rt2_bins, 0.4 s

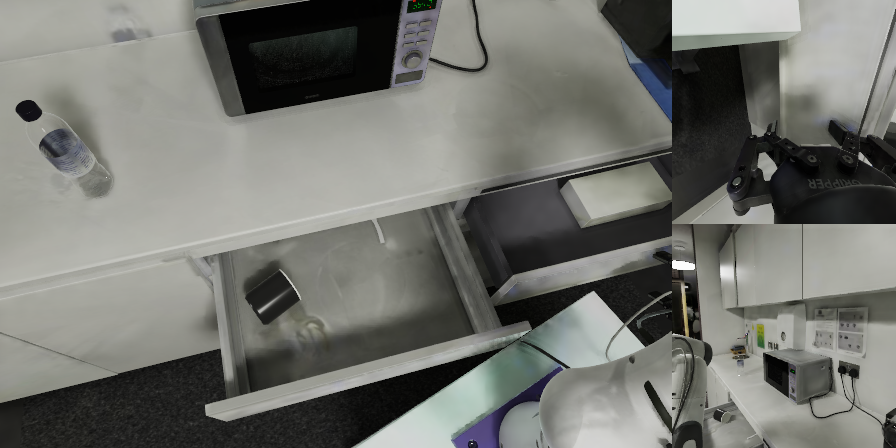R 120 -425 272, 71 -20 -68, 65 -19 74, 88. Camera 170 305 1118, 40 -23 -89, -50 -86 -1

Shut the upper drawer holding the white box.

0 169 116 127 129 127 127 0
